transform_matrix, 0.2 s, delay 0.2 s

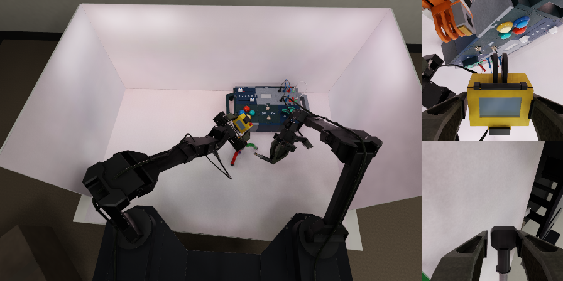R 286 -200 99, -70 39 -60, -66 -2 75, 29. L 388 -61 209, 65 -56 -51, 74 62 27, 60. Camera -13 37 922, 42 2 -91, 4 -100 -1
right matrix: -0.282 -0.657 -0.699 0.286 -0.922 -0.015 0.386 -0.200 -0.264 0.754 -0.602 0.099; gripper: 0.029
left matrix: -0.170 0.737 0.654 0.388 0.554 0.620 -0.555 -0.061 -0.815 0.268 -0.514 0.209; gripper: 0.060

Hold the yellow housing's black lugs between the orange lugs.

right matrix: -0.565 -0.235 -0.791 0.294 -0.825 0.149 0.546 -0.169 -0.010 0.961 -0.278 0.125; gripper: 0.018
left matrix: -0.272 0.591 0.759 0.363 0.199 0.806 -0.557 -0.071 -0.941 -0.001 -0.337 0.202; gripper: 0.049
